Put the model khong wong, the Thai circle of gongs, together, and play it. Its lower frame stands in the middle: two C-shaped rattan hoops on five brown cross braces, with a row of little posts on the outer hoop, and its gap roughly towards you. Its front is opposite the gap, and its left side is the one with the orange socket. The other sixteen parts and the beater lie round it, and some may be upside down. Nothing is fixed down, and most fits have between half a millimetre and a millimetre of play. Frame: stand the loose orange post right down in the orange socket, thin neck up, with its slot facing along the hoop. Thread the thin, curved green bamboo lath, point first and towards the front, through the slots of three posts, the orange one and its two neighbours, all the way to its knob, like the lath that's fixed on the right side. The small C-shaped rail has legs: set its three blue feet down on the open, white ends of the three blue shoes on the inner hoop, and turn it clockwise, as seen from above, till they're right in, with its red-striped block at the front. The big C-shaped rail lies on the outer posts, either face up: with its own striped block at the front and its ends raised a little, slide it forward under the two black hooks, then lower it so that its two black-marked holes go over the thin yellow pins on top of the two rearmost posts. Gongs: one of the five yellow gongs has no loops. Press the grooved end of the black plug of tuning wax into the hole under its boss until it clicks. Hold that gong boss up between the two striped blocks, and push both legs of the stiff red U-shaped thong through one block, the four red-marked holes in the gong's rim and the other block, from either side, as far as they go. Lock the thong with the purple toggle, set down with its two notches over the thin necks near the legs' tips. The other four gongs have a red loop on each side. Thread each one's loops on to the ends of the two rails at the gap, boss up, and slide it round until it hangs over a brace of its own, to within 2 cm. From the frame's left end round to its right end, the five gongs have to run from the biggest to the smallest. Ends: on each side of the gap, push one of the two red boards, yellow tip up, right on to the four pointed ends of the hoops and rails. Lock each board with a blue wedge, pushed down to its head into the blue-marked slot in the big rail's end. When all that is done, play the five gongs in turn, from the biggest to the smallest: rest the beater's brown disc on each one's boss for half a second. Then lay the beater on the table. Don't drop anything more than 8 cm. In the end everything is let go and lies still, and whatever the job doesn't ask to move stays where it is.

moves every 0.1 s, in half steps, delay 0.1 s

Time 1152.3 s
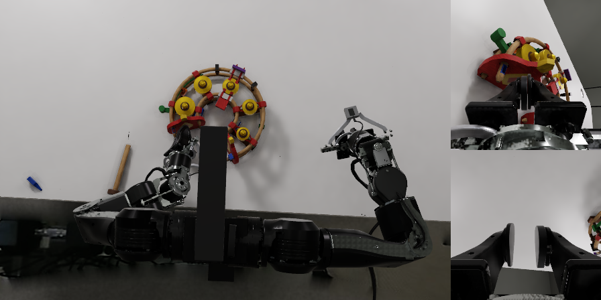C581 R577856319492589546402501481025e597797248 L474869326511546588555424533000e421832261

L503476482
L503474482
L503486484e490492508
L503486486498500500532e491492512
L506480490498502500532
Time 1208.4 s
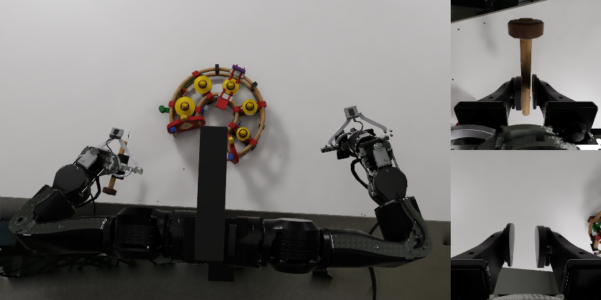C581 R577856319492589546402501481025e597797248 L429873300503600509403501525013e397803255

L498498500
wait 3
L500500508502502500490e500502502
L505498526512510499490e502506506
L516496553526520501490e504510510
L529492579540530500490e507516518
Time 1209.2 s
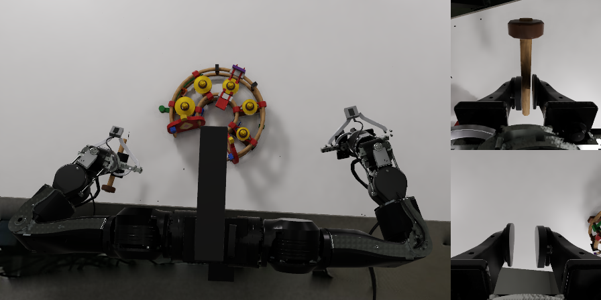C581 R577856319492589546402501481025e597797248 L429871304502599517405497530013e397803256

L550484594548542498490e511522524
L566472605554550496490e513524529
L585458607558558496490e515524535
L602448602560564495490e518524541
L618438587560572495490e518522545
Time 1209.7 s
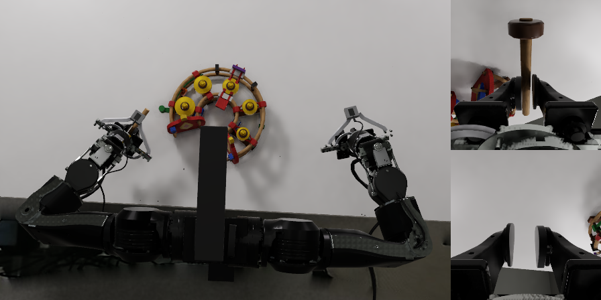C581 R577856319492589546402501481025e597797248 L445864328520581555427475563013e399807263

L627434567558576496490e520518549
L628434545552576498490e520514551
L625440523546576500490e520510553
L616448505540572502490e520506551
L600460490534566507490e520502549
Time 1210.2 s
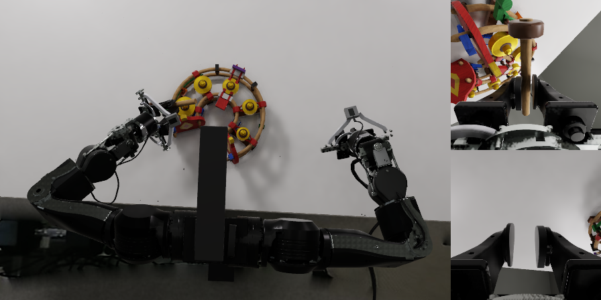C581 R577856319492589546402501481025e597797248 L474849337560555558475444579013e403810273

L581472483526558509490e518500543
L563480481520548507490e516498537
L545486484514536505490e513498529
L528494489508522506490e509498520
L512498496502510504490e504500510
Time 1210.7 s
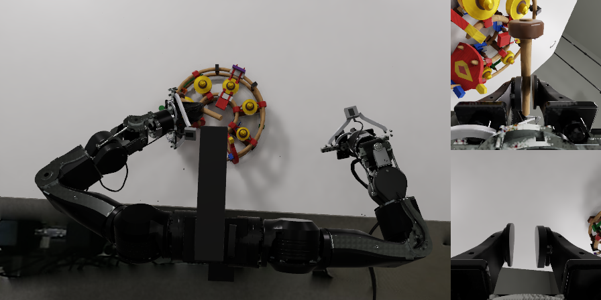C581 R577856319492589546402501481025e597797248 L487845333575551542507431572013e406810280

L506500498
L506500498
L506500500
L504500500
hold
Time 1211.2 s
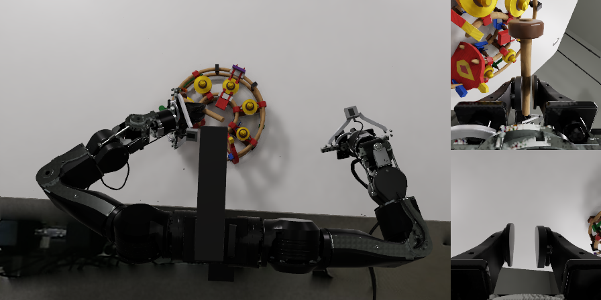C581 R577856319492589546402501481025e597797248 L487845332575552541508431572013e407810281

hold
hold
L502518500e504510498
L500552500e512526492
L500566496500500498490e515530487
L500546492e510520492
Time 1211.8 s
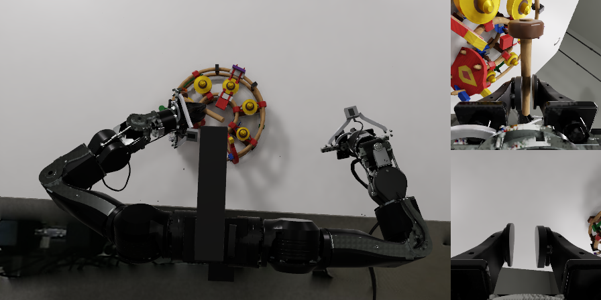C581 R577856319492589546402501481025e597797248 L487852333575551541509430570013e408812281

L502516494
L502502498
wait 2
L500506498
L502508498
L502512496
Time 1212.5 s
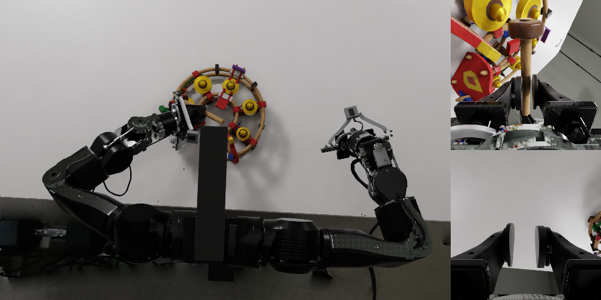C581 R577856319492589546402501481025e597797248 L487854333576551541509430571013e409814280

L502510496
L500510496
L500508498
L500508498
L500508498
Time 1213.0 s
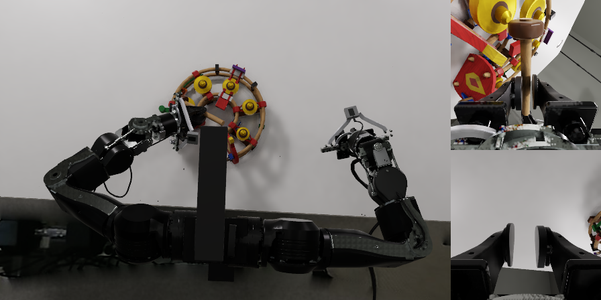C581 R577856319492589546402501481025e597797248 L487856333576551541509430571013e409815280

L500508498
L500508498
L502506498
L502506496
L500506498
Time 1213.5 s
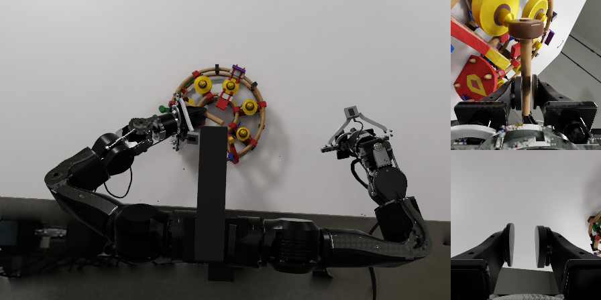C581 R577856319492589546402501481025e597797248 L488857333576551541509430571013e410815280

L500506498
L500506498
L500508496
L500508496
L500510496
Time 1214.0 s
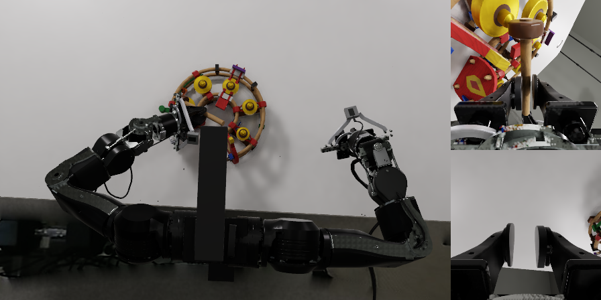C581 R577856319492589546402501481025e597797248 L488857333576550542508429570013e410815280

L500510496
L498510494
L498510494
L498512494
L498512494
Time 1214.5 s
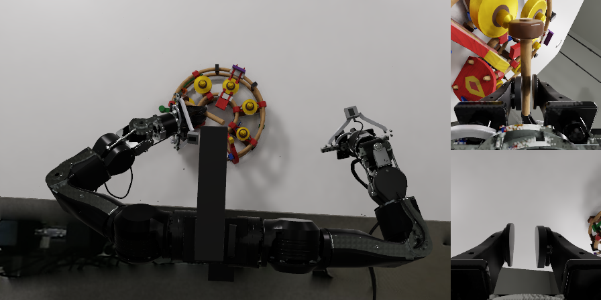C581 R577856319492589546402501481025e597797248 L488857333576549542508429570013e410816280

L498512494
L498510492
L498510492
L500510492
L500510492
L500510492
L498508494
L498508494
L498508494
L498508494
L498506494
L498506496
L500506496
L500506494
L498506494
L498506496
L500506496
L500506494
L498506496
L496496498
L494486498
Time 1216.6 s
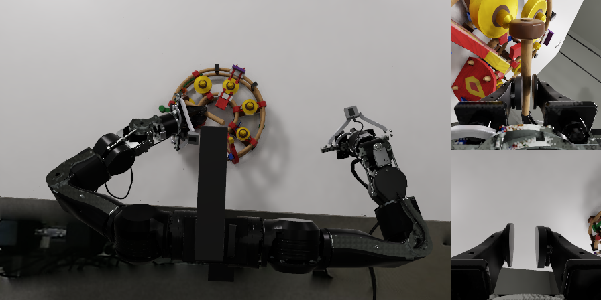C581 R577856319492589546402501481025e597797248 L488857333576549542507429570013e410816280

L498476502
L502466510
L511464524
L515460533508500496490
L520458539510500496490
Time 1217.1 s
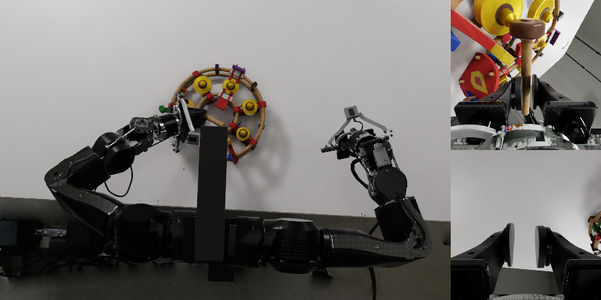C581 R577856319492589546402501481025e597797248 L488857331575555537512435575013e410815281

L524456547512498494490
L526456553514496493490
L526458553514498491490
L524456549514498491490
L524460549514498491490
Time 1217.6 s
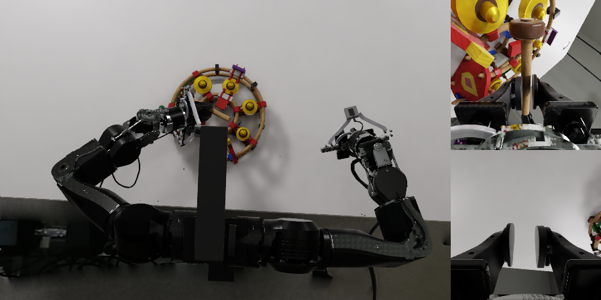C581 R577856319492589546402501481025e597797248 L492856336575556536512435575013e414816286

L524464549512498492490
L524468549512498492490
L524466545514498491490
L522464539514498491490e511490526
L518466537512498494490e511490524
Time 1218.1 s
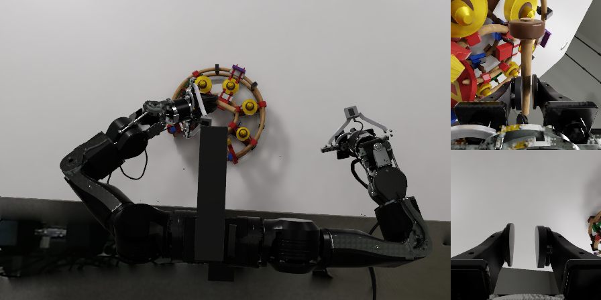C581 R577856319492589546402501481025e597797248 L496857341575555537512435575013e418817289

L516468539512498494490
L516470539514498491490
L515470535514498491490
L515470535512498494490
L515466533512498492490
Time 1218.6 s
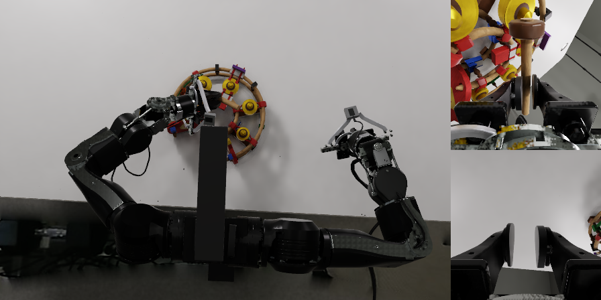C581 R577856319492589546402501481025e597797248 L497858344574556537512435575013e420817291

L513468531514498491490
L509472528512498492490
L509474526512498494490
L507476526510498494490
L507478524510498494490
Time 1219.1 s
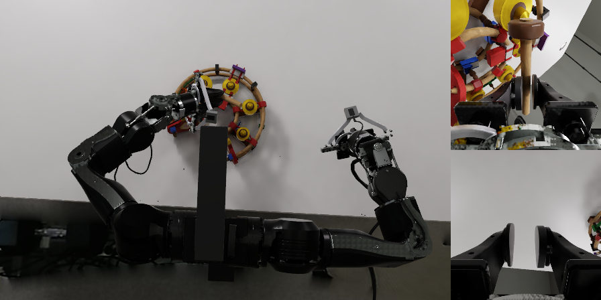C581 R577856319492589546402501481025e597797248 L499858345575554537512434574013e422818292

L507478524510496494490
L505480524510496496490
L503482524510496496490
L503484524510496496490
L501484522510496496490
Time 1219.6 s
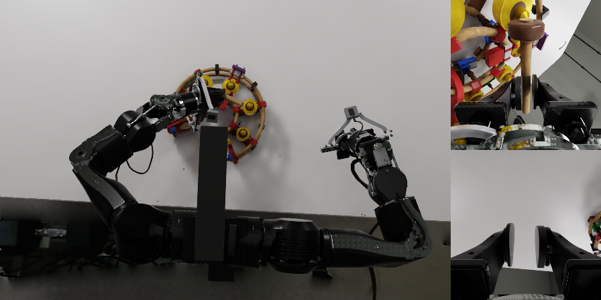C581 R577856319492589546402501481025e597797248 L500859345576553537511433574013e422818293

L501484522510496496490
L499484522510496496490
L499484522510496498490
L497486522510496498490
L499484522508496498490
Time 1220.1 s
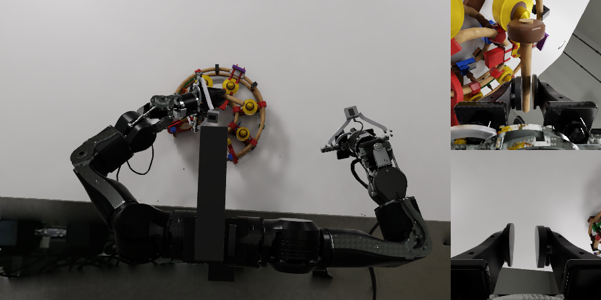C581 R577856319492589546402501481025e597797248 L500859345576553538510433573013e423819293

L497486522508496498490
L497486522508496498490
L499484522508496498490
L497486520508496498490
L497486520510496498490
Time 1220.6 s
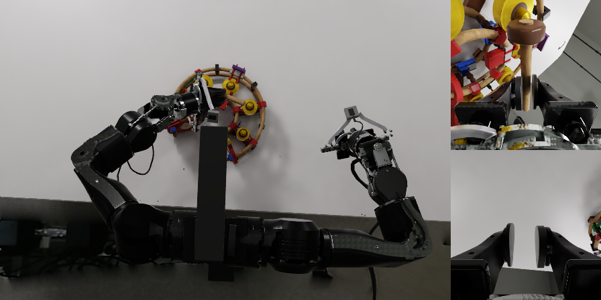C581 R577856319492589546402501481025e597797248 L500860346576553538510433573013e423819293

L497488520508496498490
L497486520508496498490
L497486520508496498490
L497486520508496498490
L497486520508496498490
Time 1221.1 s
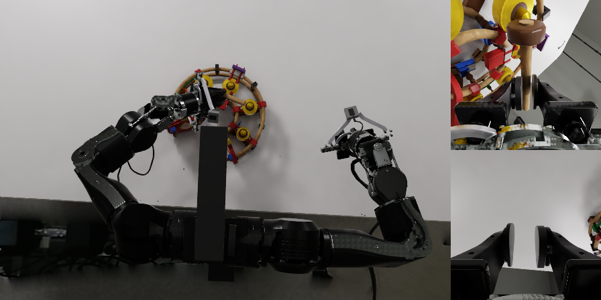C581 R577856319492589546402501481025e597797248 L500860346577552538510432573013e423819293

L497486518506498498490
L499486514
L502486510e502504498
L502488506e502506496
L504490502
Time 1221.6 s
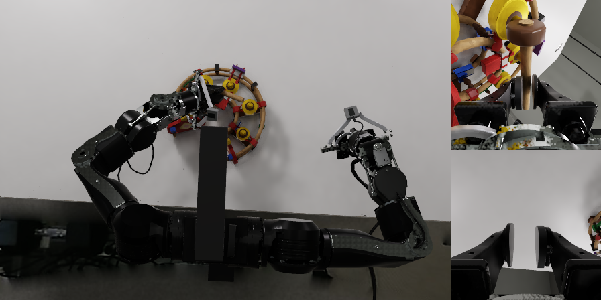C581 R577856319492589546402501481025e597797248 L499859348575551541509430571013e423819293

L506496496
L506496498
hold
hold
hold
